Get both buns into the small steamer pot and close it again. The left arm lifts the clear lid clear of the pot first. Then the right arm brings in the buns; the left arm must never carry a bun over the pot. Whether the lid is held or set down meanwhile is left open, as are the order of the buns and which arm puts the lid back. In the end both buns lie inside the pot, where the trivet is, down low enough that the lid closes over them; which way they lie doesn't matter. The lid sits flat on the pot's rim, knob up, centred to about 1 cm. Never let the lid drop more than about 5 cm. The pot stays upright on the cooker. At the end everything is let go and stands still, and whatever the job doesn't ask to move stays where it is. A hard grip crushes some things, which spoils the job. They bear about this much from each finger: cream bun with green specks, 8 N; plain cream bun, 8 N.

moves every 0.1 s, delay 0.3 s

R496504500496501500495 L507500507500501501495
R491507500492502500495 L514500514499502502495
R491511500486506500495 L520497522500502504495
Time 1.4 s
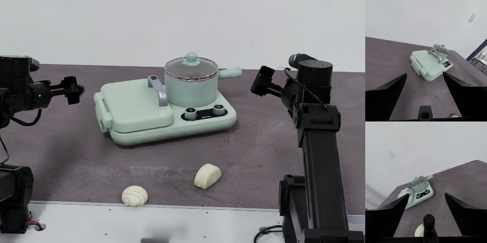C531 R553629505481516597590542510088 L433642519541532585590470468088

R492513500484508500495 L524493526501502504495
R496512500487508500495 L519492522502501503495
R494512500487508500495 L519493522502501503495
R490512500485507501495 L523494525501502504495
R491511500487506501495 L520495522501502503495
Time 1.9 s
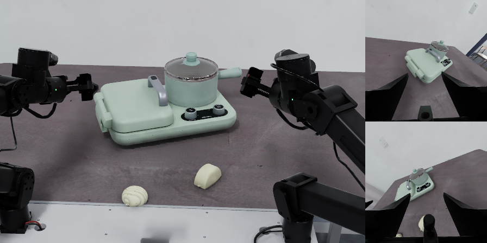C531 R547633505481533593590543503080 L442644526544538581589473464080

R491512499487506501495 L520494522502502503495
R489513498485505500495 L523494525501503504495
R491512499487504500495 L521494522501502504495
R490513498486504501495 L521495522501502504495
R487514498485504501495 L523495525501503504495
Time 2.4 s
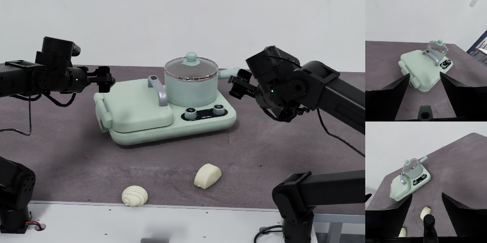C531 R541639505488552584590541487071 L452643536545542579589478461071

R489512498486504500495 L520496522501503503495
R489513497486504500495 L521497521501503504495
R488514497485504501495 L525497524500503504495
R490513498487504500495 L521498521500502504495
R489515498486504500495 L520499521500502504500
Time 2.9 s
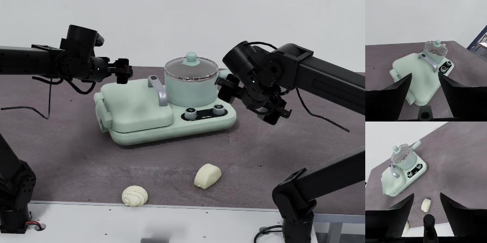C531 R536645505493570571589536473063 L463643546546545576588483456062

R487518498484504500495 L523499525499503505500
R488516497486503500495 L520500521499503505500
R488517497487504500500 L520502520499503505500
R486520498485505500500 L524502523499504505500
R488519498487504500500 L521502520499503505500
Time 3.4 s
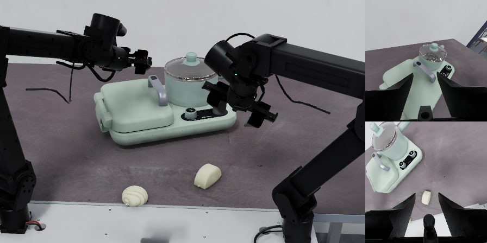C531 R530653504496584554588529461054 L474642557547549573587488452057

R488520497486504500500 L521503520498503505500
R487522498485504500500 L524502523498503505500
R489519498487503500500 L520504520498503505500
R490519498487503500500 L520505519498503505500
R489518499487504500500 L521504519498503505500
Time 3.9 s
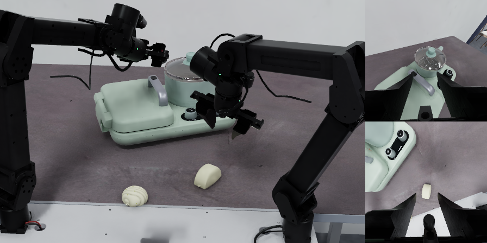C531 R523662503498594534585519451052 L484641567548552570585492448057

R490520498487504500500 L521505519498504505500
R494512498492503500500 L511506511498502504500
R495508499494502500500 L509506509499502503500
R495509500493502499500 L510504509499502503500
R496510499493502499500 L511505510499502503500
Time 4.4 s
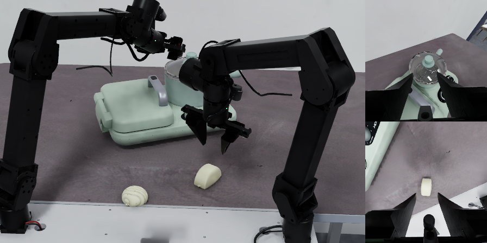C531 R519672502500599514583508445052 L494641576548556567583496444057

R497508499494502499500 L509506508498501503500
R498506499495502499500 L507506507498501503500
R498506499495502499500 L506506506
R498506499496502499500 L506506506
R498506499496501499500 L506506506499501502500
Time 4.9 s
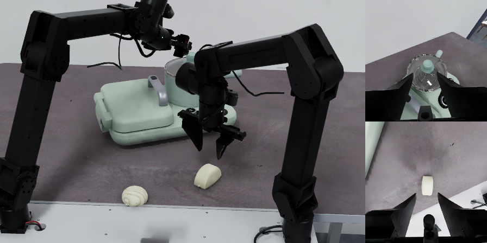C531 R516676502499600506582504442052 L498641581548558566582498442057

R498506499496501499500 L506506506
R499504500497501499500 L503506504
R501501500 L501506502
L501506501
L501505501
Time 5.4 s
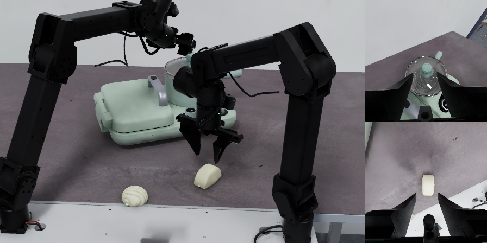C531 R515678502499600500581501441052 L501641583548559565581499442057

L501506501
L501506501
R502501499 L501505501
L500502501
hold
hold
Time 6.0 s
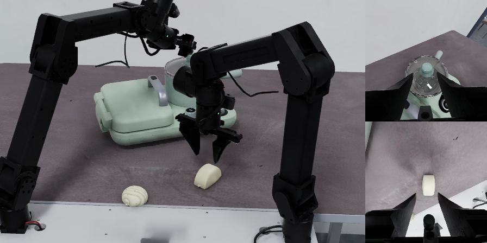C531 R515678502499600500581500441052 L501642583547560565581499441057

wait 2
L505505505
L509510510501501500500
L507509507
L507506506
L508502507502500498500
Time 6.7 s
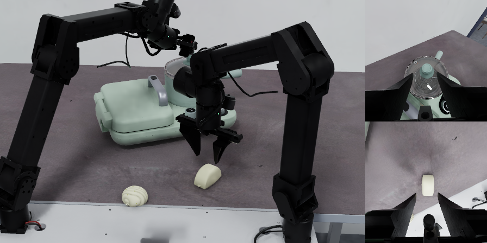C531 R515679502500600499581500441052 L502643584547560565581500441057

L508504508
L507505507
L506503506501500498500
L506502505
L506503505
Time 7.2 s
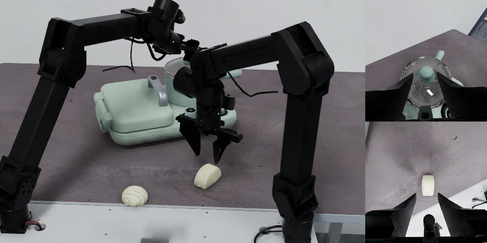C531 R515679502500600499581499441052 L505648588548560565581500441057

L506504505501501499500
L504502503
L503499502
L502498501
hold
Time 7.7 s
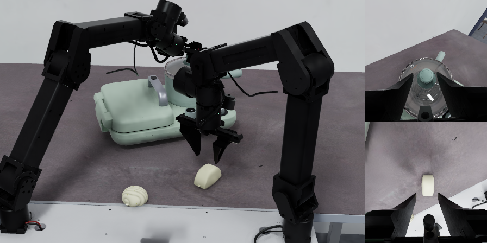C531 R515679502500600499581499441052 L507650590548559565580500440057

hold
hold
hold
hold
hold
hold
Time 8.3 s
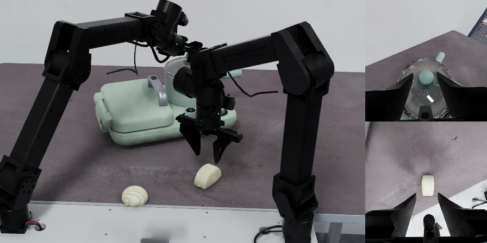C531 R515679502500600499581499441052 L507649590549558565580500440057

R500503500 L500501499500500500460
R500505500 L501500499500500500460
R501510500 L501499499500500500460
R502514499 L500499500501499500465
R502515499 L500499500501499500465
R501514500 L500499500500499500465
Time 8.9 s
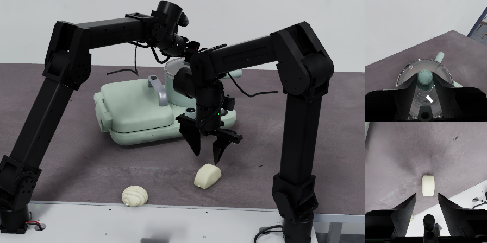C531 R515679502500600499580500441052 L508650590549558565580499440036

R501514500 L499497500
R501515499 L499494499
R501515499 L500486500
R501513500 L500480501
R501509500 L500481501
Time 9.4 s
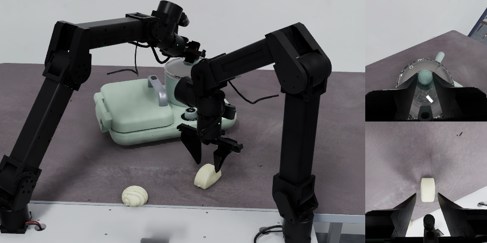C531 R516686502500600499580499440052 L508650590549558565580500440036

R500505500 L501482501
R500503499 L501484502
R501502499 L501483502
R501502499 L501483502503500498490
R501502499 L501484502
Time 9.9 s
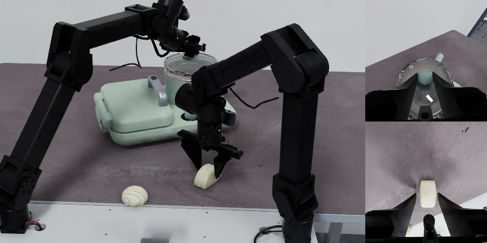C531 R516689502500600499580500440052 L507645589548560564580500440036

R501502499 L501485503
L501484503
L501487502
L500490502
L501492502
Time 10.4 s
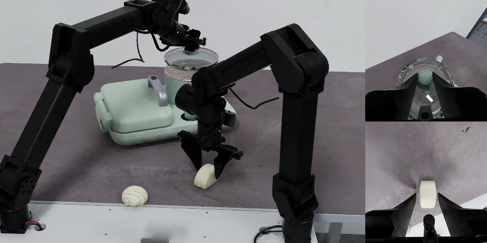C531 R516690502500600499580500440052 L508641589548559565580500440036

L501492503
L501492503
L501491503
L501492503
L501494502
L500497501
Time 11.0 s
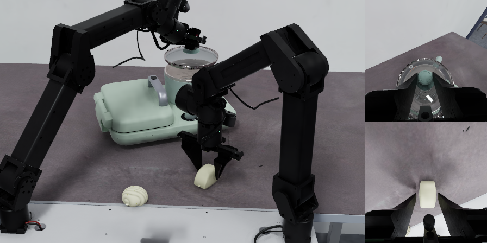C531 R516690502500600499581500441052 L508640589548560564580500440036

hold
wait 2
R500500500500500500495 L493499500
R500500500500500500495 L486499500
R500500500500500500495 L477497500
R500500500500500500495 L472493500
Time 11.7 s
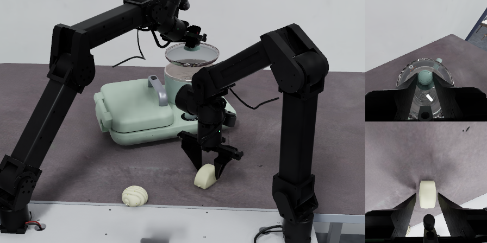C531 R516690502500600499581500441051 L508639590549558565580500440036

R500500500500500500495 L470492499
R500500500500500500495 L471494499
R500500500500500500495 L472495498
R500500500500500500495 L472495498
R500500500500500500495 L472495498
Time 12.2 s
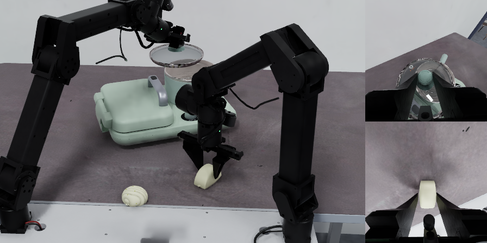C531 R516690502500600499581500441042 L495639590548558566581500442036

L471495498
L471495498
L472495498
L472495497
L472496497
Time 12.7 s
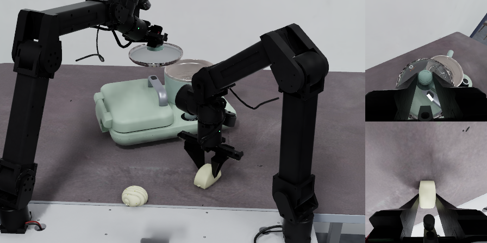C531 R516690502500600499581500441035 L481638590548558566581499442036

R500490500 L472496497
R500481500 L473496497
R500470500 L475496497
R500468500 L479496497
R501471499 L484496496
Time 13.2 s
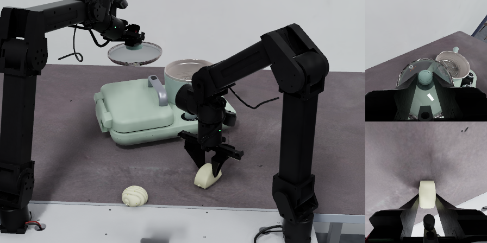C531 R516689502500600499581499441035 L466638589547558566582499442036

R501482498 L493497496
R501485498 L495498496
R500485499 L494499496
R500484500 L492499496
R500486499 L493499496
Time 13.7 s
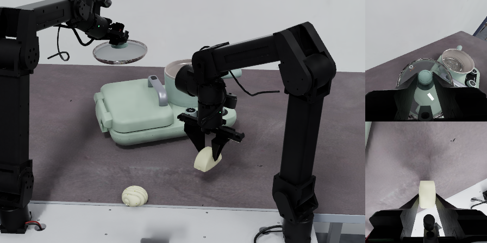C531 R516677502500600499581499441035 L457636590548557567582500442036

R500488499 L496499495
R499489500 L498499495
R499490500 L497499496
R500490500 L497499496
R500491499 L497499496
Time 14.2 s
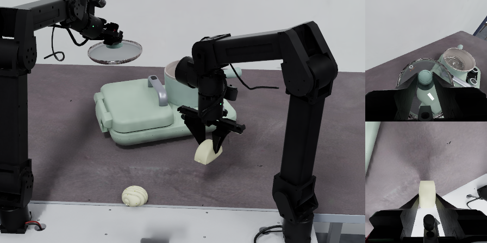C531 R516672502500600499581499441035 L453636589548557567582500442036

R499493500 L500499495
R499496500 L502499495
R499497500 L503499495
R499497500 L503499496
R499497500 L503499496
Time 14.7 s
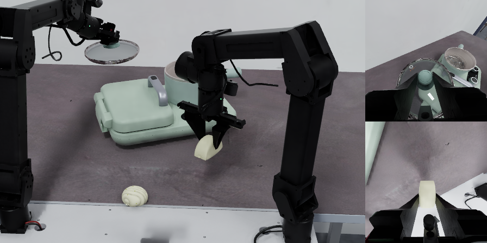C531 R516669502500600499581499441035 L451636589548557567582500442036

R499497500 L502499497
L501499498
hold
hold
hold
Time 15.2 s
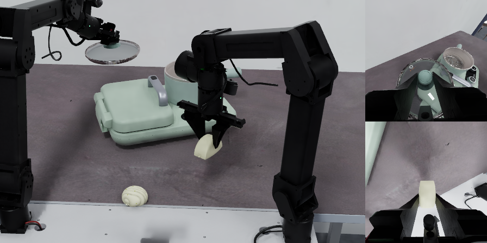C531 R516669502500600499581499441035 L451636589549557566581499441036

hold
R499495511501502501500
R498490522503504502500
R497487531504506503500
R497486534504506503500
R497487534504506503500
R498487533504505503500
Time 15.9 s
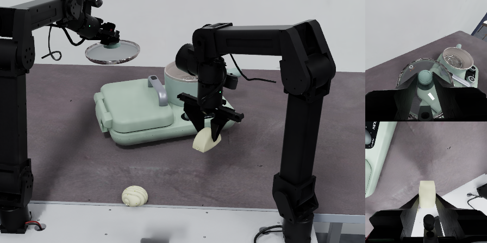C531 R515666508498600502578503437035 L451636588549557566581499441036

R497486534504505503500
R497486534504505503500
R497487534504506503500
R497488535504506503500
R497489534504506503500
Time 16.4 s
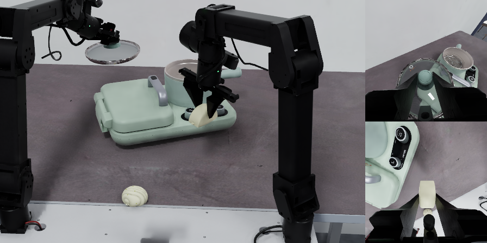C531 R513658524493599510571512430035 L451636588549557566581499441036

R496491535504506504500
R496492536504506504500
R496494537505507505500
R495496537506507505500
R494497539507507506500
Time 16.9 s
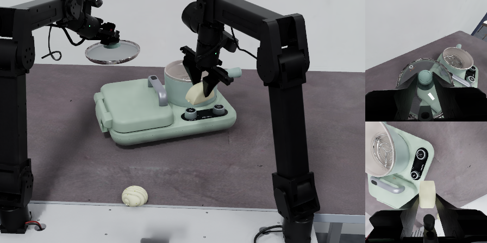C531 R512652541489598518563521425035 L451636588549557566581499441036

R494498540508507507500
R494499540508507507500
R493500542509507507500
R493501541509506507500
R494502541509506507500
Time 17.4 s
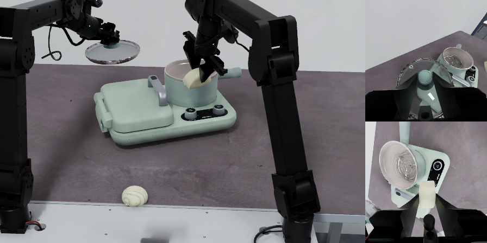C531 R510650558485594530551533421035 L451636588549557566581499441036

R494502542509507507500
R494502542509507507500
R495512536505506505500
R496520529502504502500
R497523522499503501500
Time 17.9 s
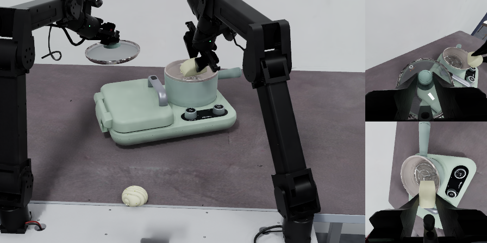C531 R508650576480588544539548421035 L451636588549557566581499441036

R498522513498501500500
R500519507497501499500
R500517504
R500517503497500499500
R500514503
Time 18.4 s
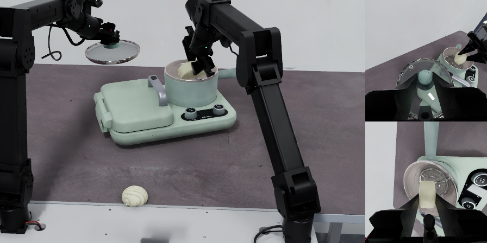C531 R507658586481587546533550420035 L451636588549557566581499441036

R500513503498500499500
R500512502498500499500
R500514502498500499500
R500513502498499499500
R500509503
